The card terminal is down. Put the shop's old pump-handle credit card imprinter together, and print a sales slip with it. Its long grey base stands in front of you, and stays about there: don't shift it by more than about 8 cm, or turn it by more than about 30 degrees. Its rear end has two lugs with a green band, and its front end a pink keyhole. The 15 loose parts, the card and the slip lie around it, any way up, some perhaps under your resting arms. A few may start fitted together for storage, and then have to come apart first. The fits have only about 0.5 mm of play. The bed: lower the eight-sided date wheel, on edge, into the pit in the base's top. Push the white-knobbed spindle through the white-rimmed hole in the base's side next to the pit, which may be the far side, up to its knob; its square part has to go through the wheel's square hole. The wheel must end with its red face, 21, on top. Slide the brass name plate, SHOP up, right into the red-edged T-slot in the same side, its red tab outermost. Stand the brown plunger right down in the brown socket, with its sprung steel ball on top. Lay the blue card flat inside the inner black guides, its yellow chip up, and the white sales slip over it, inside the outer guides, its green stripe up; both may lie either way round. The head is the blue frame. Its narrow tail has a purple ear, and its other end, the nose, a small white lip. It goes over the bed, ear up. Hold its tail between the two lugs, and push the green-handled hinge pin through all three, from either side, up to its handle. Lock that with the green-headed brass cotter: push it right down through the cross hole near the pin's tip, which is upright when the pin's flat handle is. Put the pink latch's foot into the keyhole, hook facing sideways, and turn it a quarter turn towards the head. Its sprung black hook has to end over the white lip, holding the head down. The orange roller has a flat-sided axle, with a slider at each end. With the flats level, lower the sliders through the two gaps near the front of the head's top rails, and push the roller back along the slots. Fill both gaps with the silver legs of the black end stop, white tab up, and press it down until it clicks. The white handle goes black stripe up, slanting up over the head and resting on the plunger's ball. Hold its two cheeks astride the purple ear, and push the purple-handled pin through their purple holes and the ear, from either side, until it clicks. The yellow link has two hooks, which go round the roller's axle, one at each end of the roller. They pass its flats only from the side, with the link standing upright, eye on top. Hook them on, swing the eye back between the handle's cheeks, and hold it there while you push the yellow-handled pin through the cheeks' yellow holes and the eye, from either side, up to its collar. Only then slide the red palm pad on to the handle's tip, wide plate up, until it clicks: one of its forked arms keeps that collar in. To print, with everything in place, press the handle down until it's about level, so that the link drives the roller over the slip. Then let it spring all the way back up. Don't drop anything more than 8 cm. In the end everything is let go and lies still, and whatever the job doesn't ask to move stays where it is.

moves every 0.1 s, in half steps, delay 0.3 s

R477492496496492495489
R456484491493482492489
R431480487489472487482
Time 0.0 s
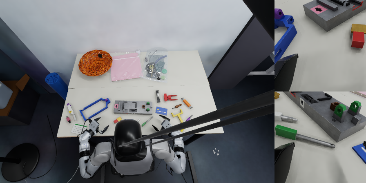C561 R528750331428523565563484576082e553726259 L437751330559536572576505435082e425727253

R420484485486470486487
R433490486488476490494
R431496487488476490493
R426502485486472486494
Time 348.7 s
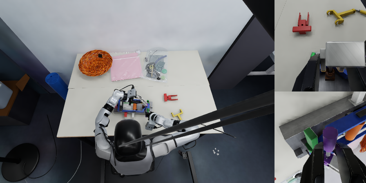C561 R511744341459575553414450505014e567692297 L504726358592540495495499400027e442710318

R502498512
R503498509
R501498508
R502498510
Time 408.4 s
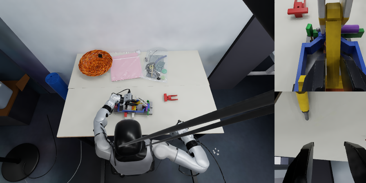C561 R573746319532584543429491570036e569690259 L497741358592540494494499400014e441710318

R499516475490500497500
R499516475490498497500
R500514477491500499500
R500514477491500499500
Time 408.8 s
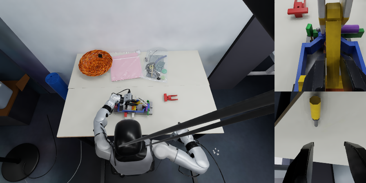C561 R573748317533585540429495570036e569690258 L497741358592540494494499400014e441710318

R499514479491500499500
R496510484494500500500
R496508489
R495506491
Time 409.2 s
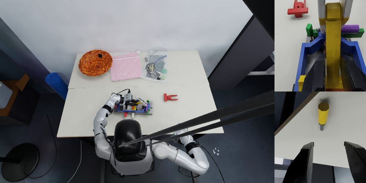C561 R574749315534586538429497570036e569690258 L497741358592540494494499400014e441710318

R497506491
R497506491
R498504494
R499504496
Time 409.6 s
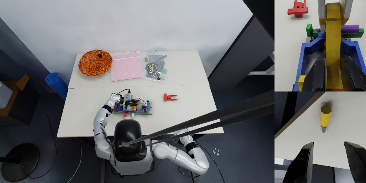C561 R573749314534586537429498570036e568690258 L497741358592540494494499400014e441710318

hold
hold
hold
hold
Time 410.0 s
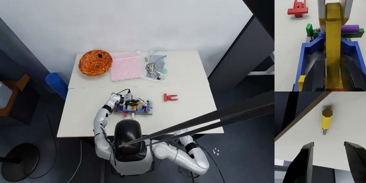C561 R573750313534587536429498570036e569690258 L497741358592540494494499400014e441710318

R504518505495502504500
R509532507492506507500
R510532505492508507500
R509530501494506507500
R507528502496504506500
R508524504
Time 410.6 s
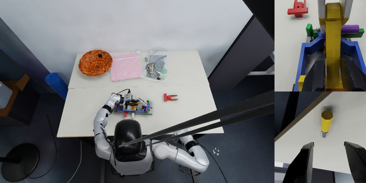C561 R574753315533588534429499571036e570691261 L497741358592540494494499400014e441710318

R506516500
R504514500
R504514505
R505514507
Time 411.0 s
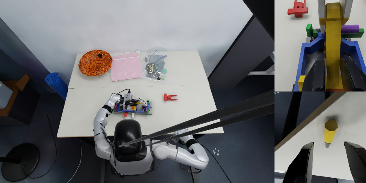C561 R576757315531590531431499572036e570692264 L497741358592540494494499400014e441710318

R506516504
R508512504
R505506502
R505502502
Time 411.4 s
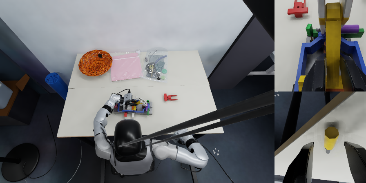C561 R576760315530590531431498572036e571693265 L497741358592540494494499400014e441710318

R501498504501500497464
R502498506501500497464
R502498506502500499480
R500498504500498500488
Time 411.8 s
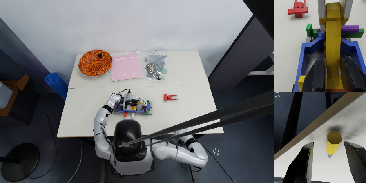C561 R576761315531590530431499573017e571693265 L497741358592540494494499400014e441710318

R501498502500500500488
R501498502500500500488
hold
hold
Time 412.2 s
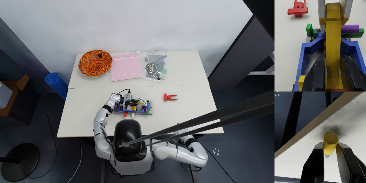C561 R576761315531590530431499572013e571693266 L497741358592540494494499400014e441710318

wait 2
R498476501
R494454502501498502490
R461450516509490512490
R433456533517484522490
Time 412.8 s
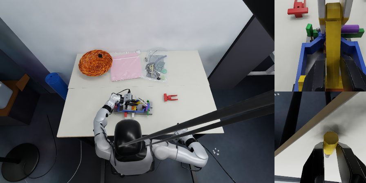C561 R577759315532590530431500572013e571692265 L497741358592540494494499400014e441710318

R443474525513486519490
R441480520511486519490
R433478521513484523490
R435478520513486523490
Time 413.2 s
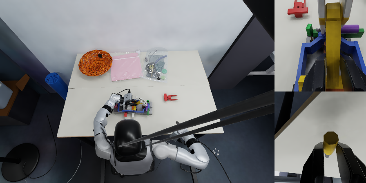C561 R570752318523590537427491567013e570690263 L497741358592540494494499400014e441710318

R433476521513484523490
R425474523513482525490
R432478519512484521490
R430478519513484523490
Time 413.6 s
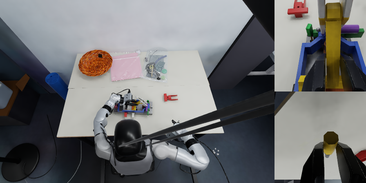C561 R560749322509589544423478560013e570691262 L497741358592540494494499400014e441710318

R427476521513482525490
R433480516510484522490
R431480515510484522490
R425476517512484526490e504518516
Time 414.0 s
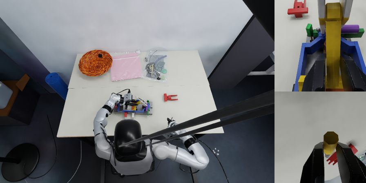C561 R548745326492585552421463549013e570692264 L497741358592540494494499400014e441710318

R433480516511486524490e504518516
R433482514509484524490
R428482512509482524490
R434480512508484523490
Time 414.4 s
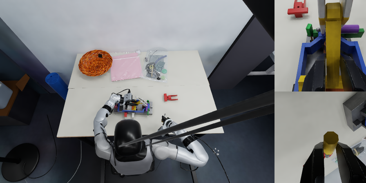C561 R537740330476578558422449537013e571693267 L497741358592540494494499400014e441710318

R434480512508486523490
R427478516511484524490
R435482513508486523490
R438486510506486523490e498524535
